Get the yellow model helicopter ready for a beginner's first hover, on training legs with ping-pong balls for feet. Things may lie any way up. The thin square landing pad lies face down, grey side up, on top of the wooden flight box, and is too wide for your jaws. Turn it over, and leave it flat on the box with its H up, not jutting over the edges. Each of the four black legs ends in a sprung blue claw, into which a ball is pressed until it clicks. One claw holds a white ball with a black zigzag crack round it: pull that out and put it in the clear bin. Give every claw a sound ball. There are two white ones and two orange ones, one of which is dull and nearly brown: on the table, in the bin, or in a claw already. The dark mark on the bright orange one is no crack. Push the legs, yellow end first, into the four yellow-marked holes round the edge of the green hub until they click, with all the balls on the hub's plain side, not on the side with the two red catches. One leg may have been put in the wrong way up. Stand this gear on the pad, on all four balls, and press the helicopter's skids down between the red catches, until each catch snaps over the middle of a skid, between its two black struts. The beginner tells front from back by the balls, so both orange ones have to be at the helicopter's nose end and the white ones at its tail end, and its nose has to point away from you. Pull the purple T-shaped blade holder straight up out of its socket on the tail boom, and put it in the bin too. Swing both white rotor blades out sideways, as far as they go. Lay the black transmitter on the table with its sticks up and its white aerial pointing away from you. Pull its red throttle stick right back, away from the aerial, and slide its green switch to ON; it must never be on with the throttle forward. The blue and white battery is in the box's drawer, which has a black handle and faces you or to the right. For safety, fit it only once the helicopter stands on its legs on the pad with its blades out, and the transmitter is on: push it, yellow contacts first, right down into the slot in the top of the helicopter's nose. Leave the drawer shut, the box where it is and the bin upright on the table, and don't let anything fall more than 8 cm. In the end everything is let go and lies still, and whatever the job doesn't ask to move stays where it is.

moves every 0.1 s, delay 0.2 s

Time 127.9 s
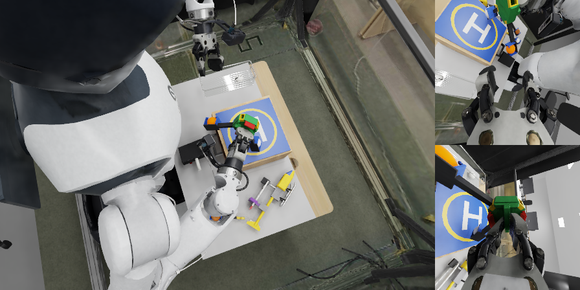C574 R525691319530525592539409513010e452675204 L495677360515567427439448440055e413614429

R509498512487503507491e523518525
R510500512486503508491e527520531
R510500512486503507491
R511500513486503507491
R510507510483502507491
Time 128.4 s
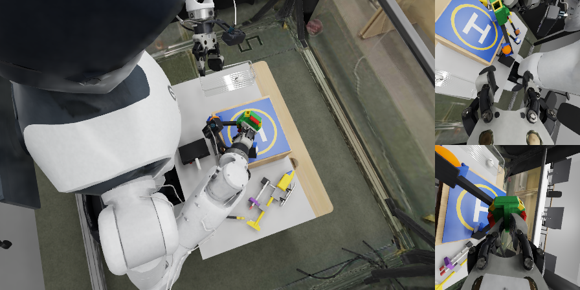C574 R528694324529554579556424532010e465682215 L495677360515567427439449440055e413614429

R511510508481503508491e578490516
R512510509480503508491e566491530
R513510508480503508491e554492538
R512508511482503508491
R511508510484503507491
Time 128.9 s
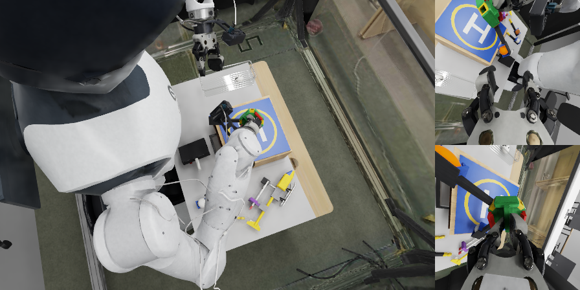C574 R532699328521580556569447549010e496678223 L495677360515567427439449440055e413614429

R510509509485503508491e570452515
R514512503483503506491e568442514
R518513500482503505491
R513514501482503507491
R510514503483504507491e530456534
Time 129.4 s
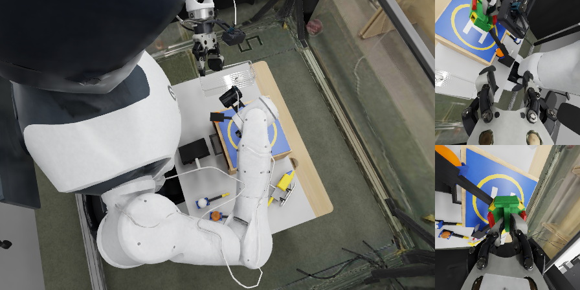C574 R534706331508595530579476556010e521662237 L495677360515567427439449440055e413614429

R511514502484504506491
R510513500486503505491
R506512500489502504491e507479524
R505509499492502503491
R505507499494502502491
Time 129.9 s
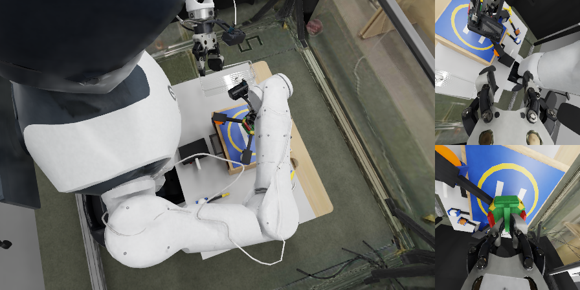C574 R536713332495600504583502555010e531646252 L495677360515567427439449440055e413614429

R504507498494502503491e503485514
R502507499494501503491e504482515
R506505498494501501491
R504506499495501502491
R502504499497501501491
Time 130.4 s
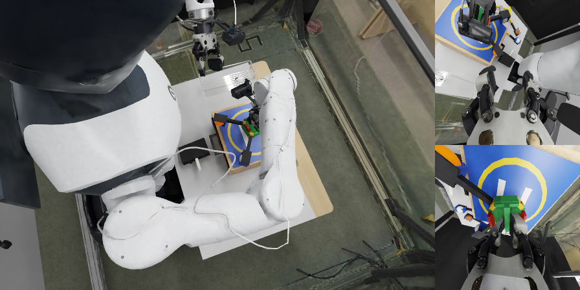C574 R536717332490599494584512552010e533640260 L495677360515567427439449440055e413614429

R501502499e503488505
Re503488503
R505498499
R502499500
hold
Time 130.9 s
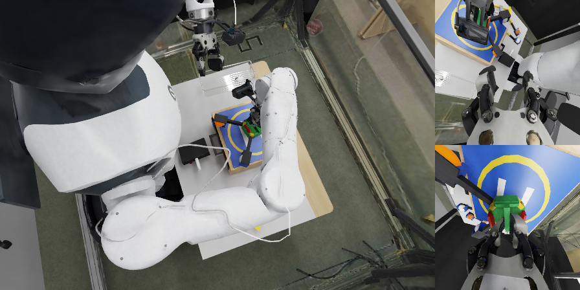C574 R537718331489599491584514552010e533637263 L495677360515567427439449440055e413614429

hold
hold
R501506500
R502511500499501500491
R500512499
R499510499e502488506
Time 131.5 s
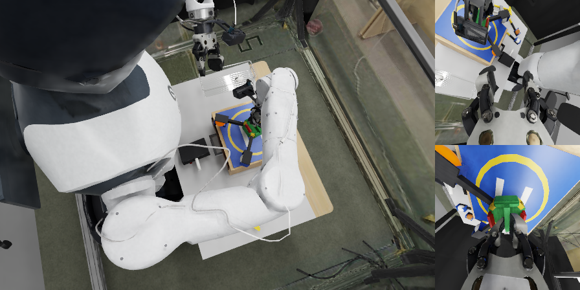C574 R538720331489599491585514551010e533637263 L495677360515567427439449440055e413614429

R500508499e503483506
R505504498499500497491
R503505499
R499506500
R499506500e500490506
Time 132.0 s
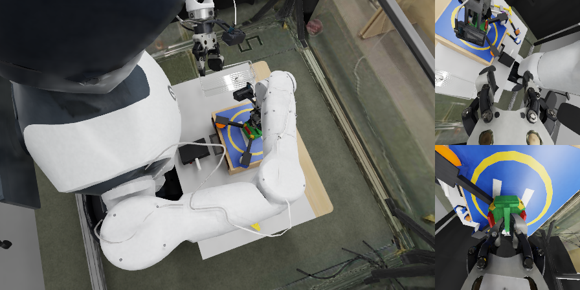C574 R538724331490599491586514550010e533634266 L495677360515567427439449440055e413614429

R499504500e501489506
R504500499
hold
hold
hold
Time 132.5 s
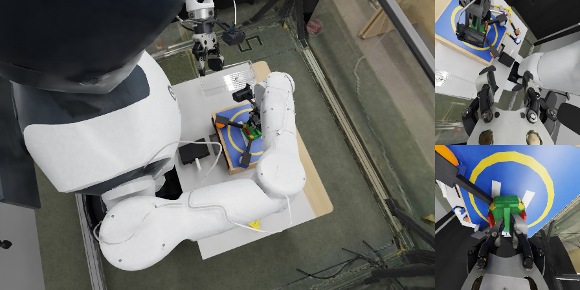C574 R538726331490599490585514550010e533632267 L495677360515567427439449440055e413614429

hold
R500499500500500501514
R500499500500500501513
R500500500500500500510
hold
hold
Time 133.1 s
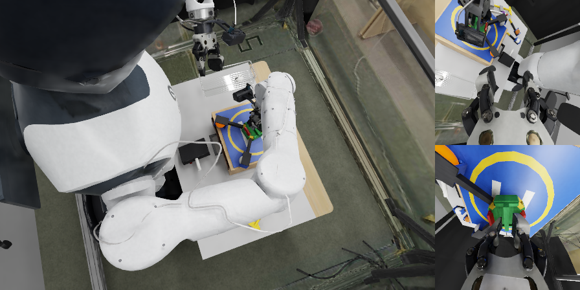C574 R538725331489599490585514550021e533632267 L495677360515567427439449440055e413614429

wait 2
R501485501
R503470502
R507470504
R502472495500505499500e506472492
R496471486500510499500e508466484
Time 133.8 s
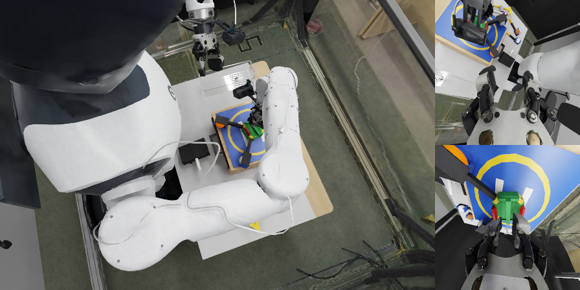C574 R538717332489599490585514550021e534627265 L495677360515567427439449440055e413614429

R500477486500507497500
R495483480499510498500
R487485473499515499500
R492489479500510499500e503477481
R490491479500510499500e501475483
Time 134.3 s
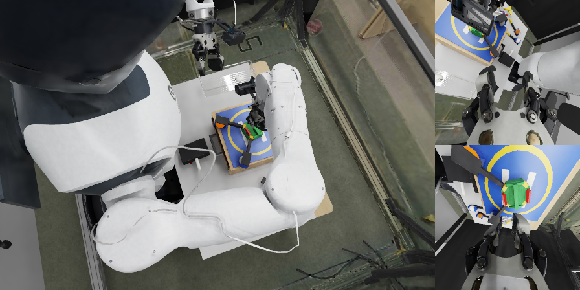C574 R534707324489599492594513531021e537616258 L495677360515567427439449440055e413614429

R488490472499514497500
R490493477499510499500
R489496479500509500500 L511509494504503500494
R487497476500512499500 L521518488508506500494
R486497475499512499500e498487479 L524518484508507499500
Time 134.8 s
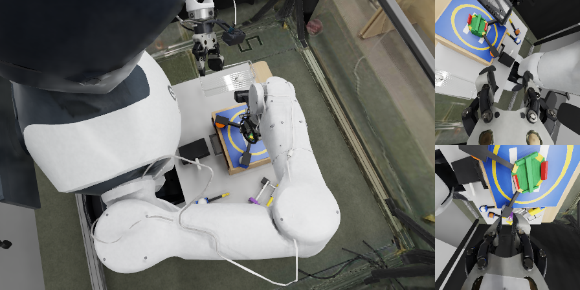C574 R528703314490599494599511513021e538609247 L496678360514569429438450439054e417615429

R486499476499512499505e498488481 L524519485508506499495
R487500474499512499505 L524521485508507499500
R485501475500512499500 L523520485508507500500
R484504475500512499500 L524519485508506500493
R483506473499513499500 L525520485509506500493
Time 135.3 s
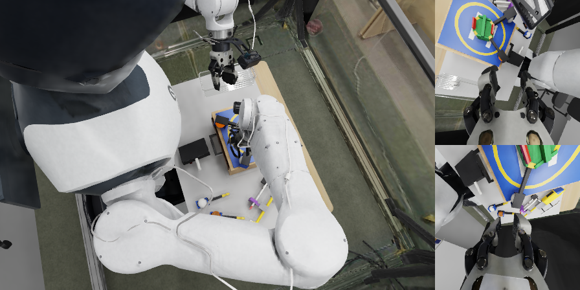C574 R521703301491600495599508490025e537606236 L509689353506579439430460440046e437623428

R485506476499512500500 L521518487508506500495
R485507477500511500500 L521518486508506500492
R484510475500513499500 L524521486509506500493
R484511477499512500500 L521519486507506500500
R485512479499511500500 L521519487507505500495e531512479
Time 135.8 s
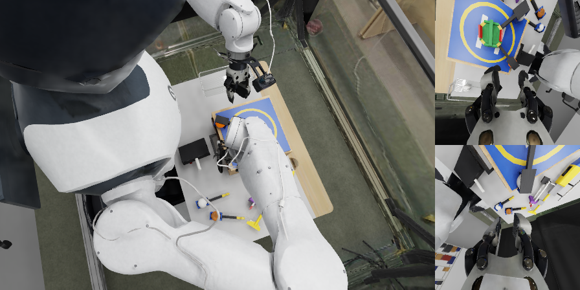C574 R513706289493600497594505467025e535608225 L520698346501588452424469443034e457628421

R485515479500512499500 L524521487509506500500
R484515478500512500500e493517478 L523520483508506500500
R485517479499512500500 L523521485509506500492
R486520481499513500500 L524521486509506500493
R486520481499512500500 L523520486509506500500
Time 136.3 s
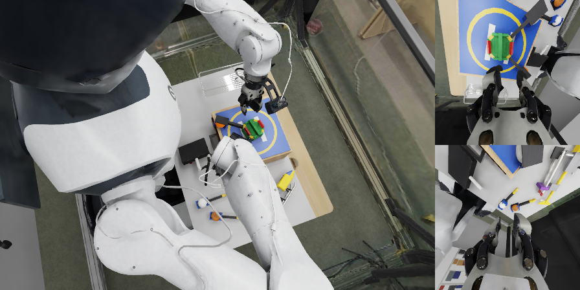C574 R507713279495600497585503447025e532615215 L532708339497594465418478447027e473632409

R486523481499513500505 L513512492505504500500
R486528481500515500505 L504504498
R488523484499512501500 L502501502
R489525486499512501500 Le503492500
R493531488499514499500 Le503491500
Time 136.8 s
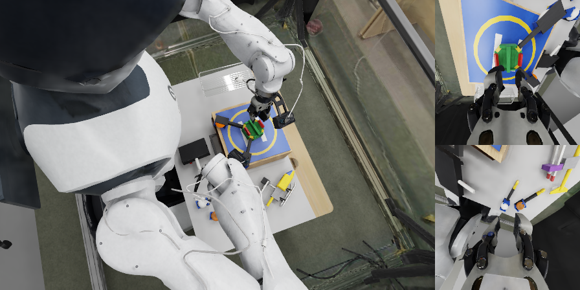C574 R501724271495600498571502430030e529624208 L538713335495596472415481450023e482633400

R492527486498512500500e508499513
R499528488498510498500
R499532492499512498500
R495532491498512500500
R497518495499506500500
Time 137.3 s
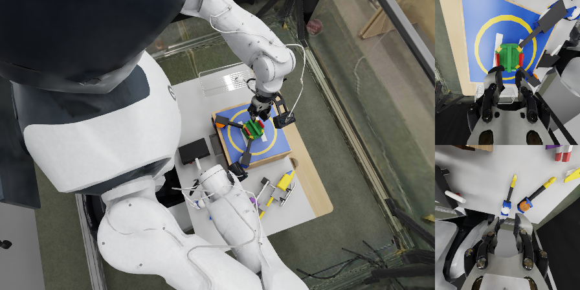C574 R499739267498600499553500415030e529629210 L538713336495596473415482451023e482632400

R499515497499505500500
R501516498500507500500e502507507
R500517497499506500500e503506509 Le502493501
R502514497499504499500 Le502493501
R501512499499504499500
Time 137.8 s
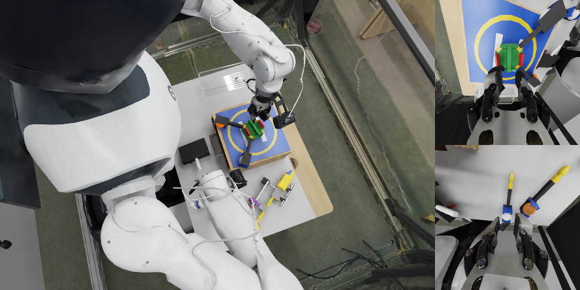C574 R498748266498600498543500410030e528636211 L538713335495596472415481450023e482631400

R500509499499503500500e504501509
R500508499500503500500e506498511
R503507498
R502508497499502499500
R501508498499503500500
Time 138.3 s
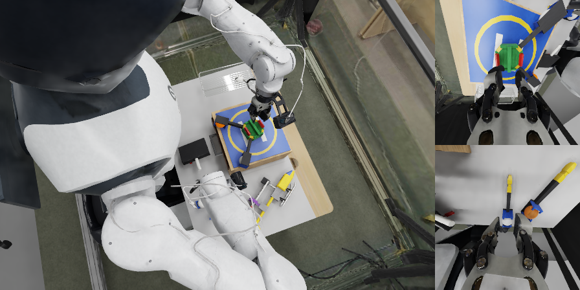C574 R498752266498600498538499408030e529637215 L538713336495596473415481451023e483630400

R500505499e507496512
R501502500e507494512
R504500498
R502501498
hold
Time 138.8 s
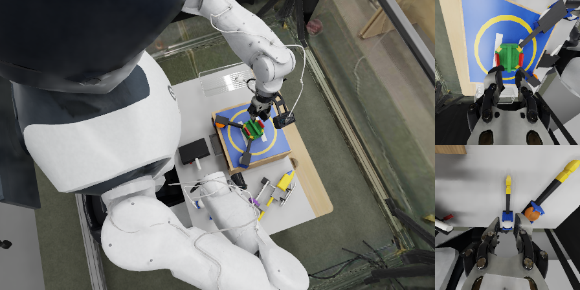C574 R498754266498600498536499407030e530637217 L538713336495596473415481450023e483630400

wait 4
L500510497
L500519494500501500500
L498517496
L497514497
L499514497
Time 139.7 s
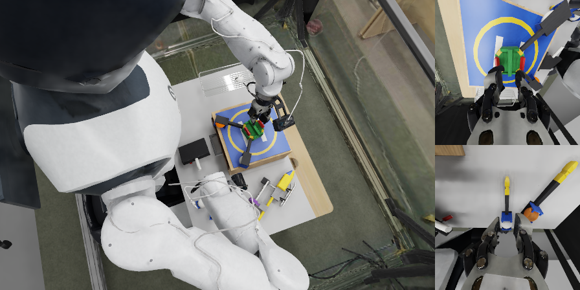C574 R499754266498600498536498407030e530637217 L538718334495596473415481451023e484632398

L497515497
L498509498
L498507499
L499508499
L498509499
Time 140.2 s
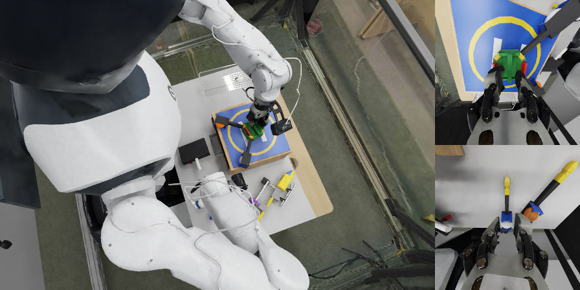C574 R499754266498600498536498407030e530637217 L538722332495596473415482451023e484634396

L498509498
L498508498
L498508499
L499505500500501500477
L499503500500501500477
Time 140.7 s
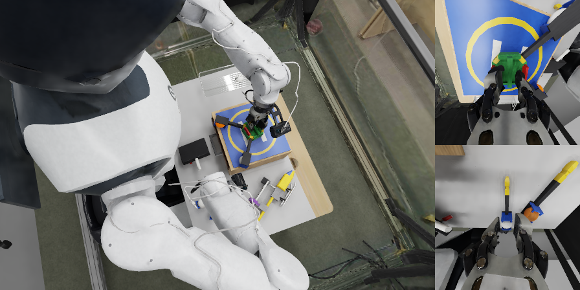C574 R499754266498600498536498407030e530637217 L538726331495596473415482451017e484636395

L499501500500500500490
L499501501501500500491
L499502501501500500491
L499501501500500500491
hold
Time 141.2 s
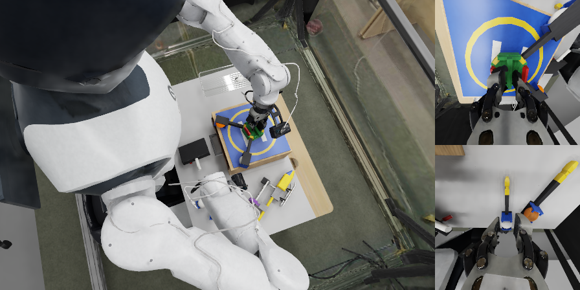C574 R499754266498600498536498407030e530638218 L538726331495596473415482451010e484636395

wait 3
R499511501500501500500
R499520501500502500500
R498516500
R499513500
R500513501e505503516
R500512501e506502518
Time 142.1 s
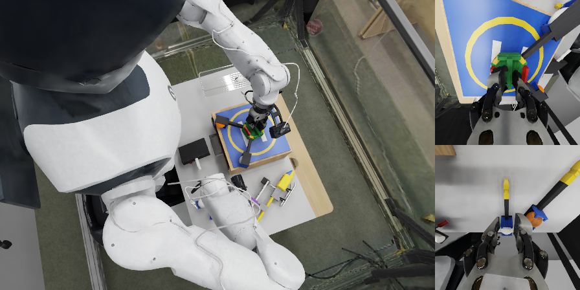C574 R498761266498600498534498406030e530641220 L538726331495596473415482451010e484636395

R502507500
R501506500
R499507500
R499507500
R500507500e503500512
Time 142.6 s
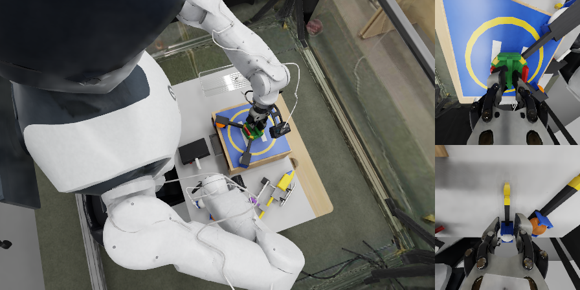C574 R498766266498600498534499406030e531643225 L538726331495596473415482451010e484636395

R499507500e503500513
R502506500
R501503500500500499470
R499501500500501500470
R498500500500500500483
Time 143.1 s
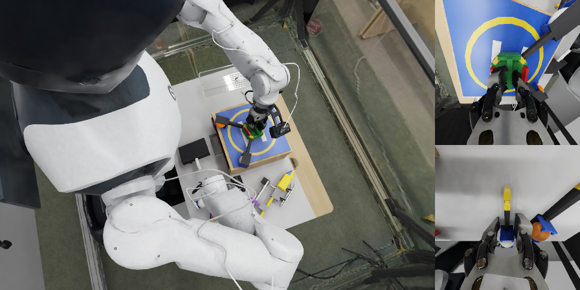C574 R498769266499600498534498406014e532644228 L538726331495596473415482451010e484636395

R499499500500500500491
R499499500500500500491
R499499500500500500491
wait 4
R500480500 L499481500
R500461500500500501491 L499461500
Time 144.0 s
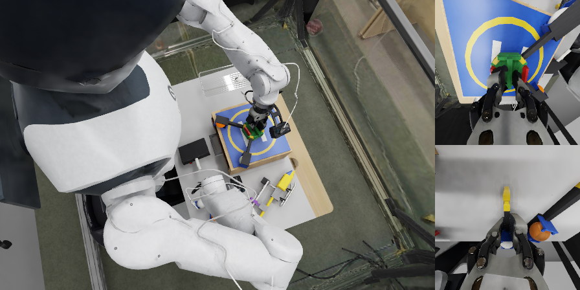C574 R498769266499600498534498406010e532641226 L538726331495596473415482451010e483635396

R502450504504503506491 L501455498497503491491
R502448505506505511491 L498463498495506483491
R506454505506505511491 L492475498495506484491
R506460506506505511491 L492481497495506486491
R505469504505505509491 L494486497496505489491
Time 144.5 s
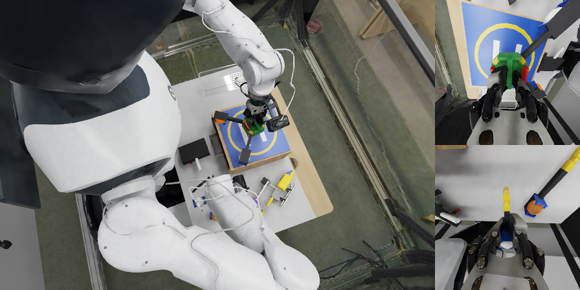C574 R497746267484599504528508404010e532627217 L535711332509595469410494457010e478630406

R505469505505505509491 L494487498496504489491e481503516
R503466506506505511491 L493487498495505487491e478504517
R506470507506505509491 L492488497495504489491
R505470507505505509491 L492488497496504490491
R503466508505505511491 L492488497496505488491
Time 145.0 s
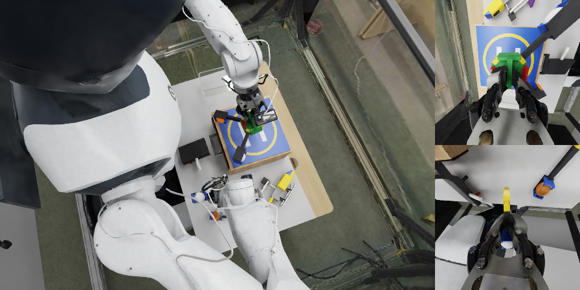C574 R497729270466593516517523404010e528614206 L532705331526588461407512465010e468630415

R505470508505504509491e486493481 L492490499496504489491
R506471508505505508491e486497481 L491491499496504489491
R504467510506506510491 L492489498496504488491
R505470510506505509491 L491490498496504490491
R506470511505505509491 L492490498496504490491
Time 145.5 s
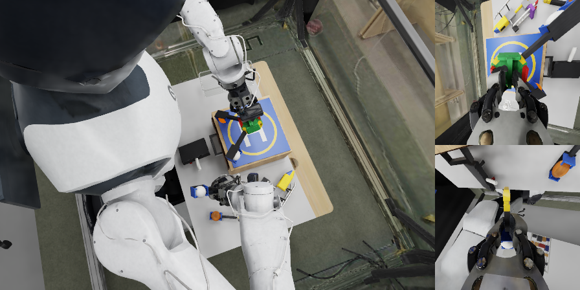C574 R497712274449582527503533406010e522610199 L529700330541578453409530471010e458629421

R505467512505505511491 L492490499496504488491
R506470512505505509491 L492491499496504489491
R506471512505505509491e493504492 L491492499496504490491
R504468513506505511491e494505493 L492490499496505488491
R504471514506505510491 L491491499496504489491
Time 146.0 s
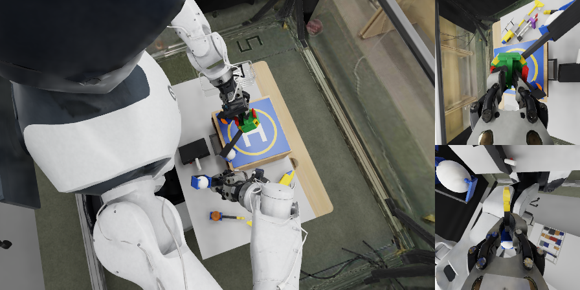C574 R498696280438568538488540409010e518608195 L526695330552565445415547475010e448629425

R504471514505504510491 L492492499496504490491
R504469515505505510491 L492491498496505489491
R504471515505504509491 L493492499496504489491
R504470516505504510491 L492492499496504490491
R504470517505505511491e502505501 L492491500496504489491
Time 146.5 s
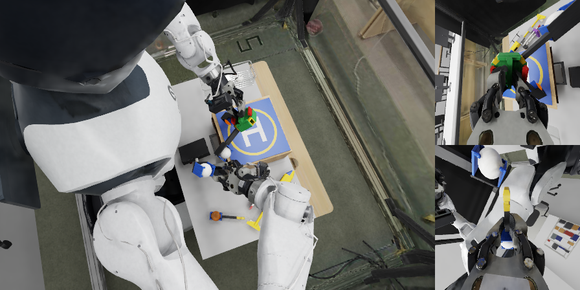C574 R499680288430550550472545415010e517609194 L522690329559549436425563479010e439629427

R503471517505504510491e501506500 L493491500496504489491e485503501
R503471518505504510491 L492493500496504489491
R504471520505505511491 L495492501496503489491
R503472520505504511491 L494493501496503489491
R503473520505504510491 L494492501496504489491
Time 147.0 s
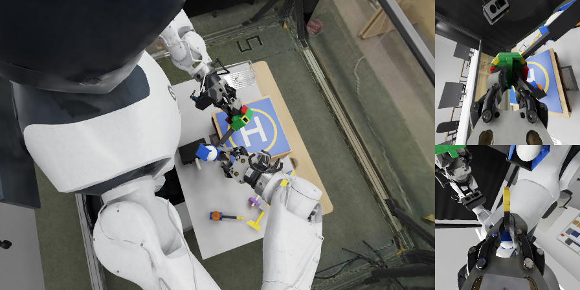C574 R500663297426530560456546423010e519610195 L518686328562531428438576479010e433630428

R503473522505504510491 L494493501497504489491
R504474522505504510491 L495493501497504489491
R503477523505504510491 L494494501496504490491
R503481521504504509491 L496494501497503490491
R502485518503503508491 L497495501498502492491
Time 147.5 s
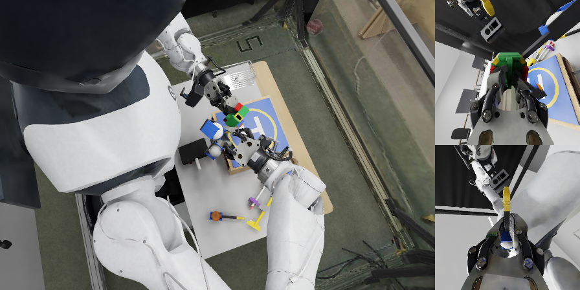C574 R502649309428510568441543432010e522610199 L514681328561513422454586478010e431631428

R502488515503502506491 L497495499498502493491
R501493510502501503491 L498497499498502495491
R502502507 L498497499498502495491
R504507505500500501491e504508505 L498495500498502494491
R503508504e504509504 L498496500498502495491
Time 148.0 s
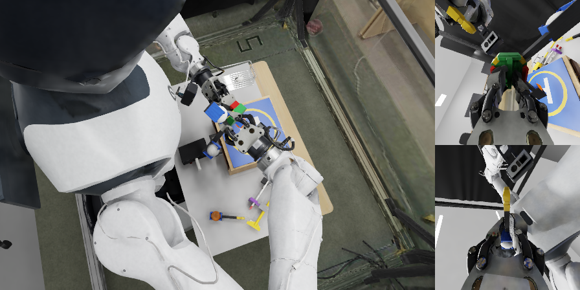C574 R503644315430500571435540435010e525611203 L512679328559503419464590477010e430632428

R503507504 L499497500499502496491
R502507504501501501491 L499497499499502496491
R502506504 L499496499498502495491
R502506503 L499496499498502495491
R502505502 L500497500499501497491
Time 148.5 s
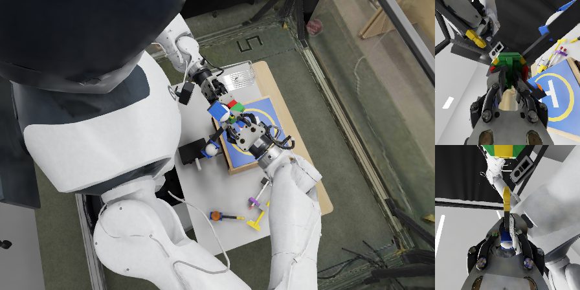C574 R504647317430499572434539436010e527613205 L511678328556496417470592475010e431633427

R501503501 L501497500
L501498500
L501498500
L501498500
L501498500
L501498500
L501498500
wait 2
R500502502498497500491
R500504505497495500491
R500504506497495500491
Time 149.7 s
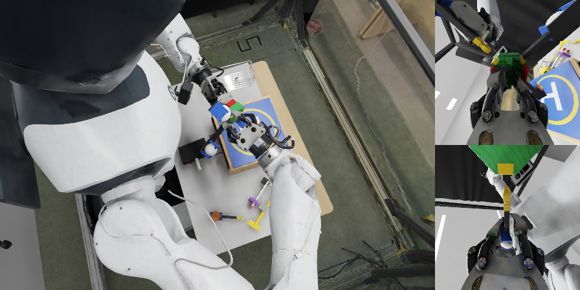C574 R505649318429499570435538435010e528614207 L511677328555494417473593475010e431634427

R500502503
hold
hold
hold
R500502501500499499491
